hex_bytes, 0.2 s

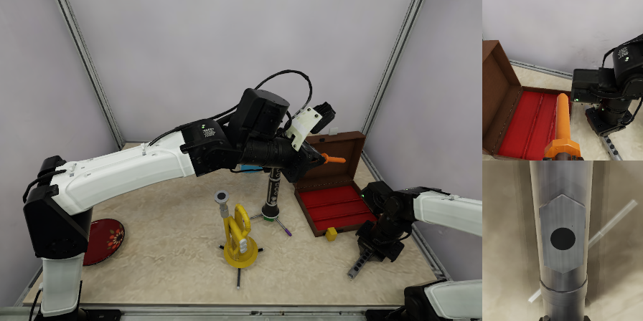R 362 634 339, -4 100 2, 66 5 -75, 20. L 160 309 379, 87 38 32, 35 0 -94, 10. Camera 659, 0 64 77, 100 0 0

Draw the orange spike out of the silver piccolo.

8017FC7FF800800800E99800800800800800800F90
